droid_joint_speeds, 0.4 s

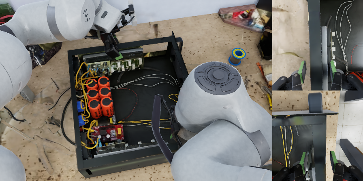R joints 8 -3 21 -150 5 148 115, 376 -119 108, -1 2 -100, -100 -1 1, 54. L joints -7 57 -22 -61 1 124 72, 736 -8 104, 1 -33 -94, -100 -1 -1, 54. Camera 204 30 771, 48 -9 -87, -19 -98 0

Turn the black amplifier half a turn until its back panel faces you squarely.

[0.01, 0.00, 0.00, 0.00, -0.02, 0.01, 0.03, 0.38, 0.00, 0.00, 0.00, 0.01, 0.00, -0.01, 0.00, 0.38]
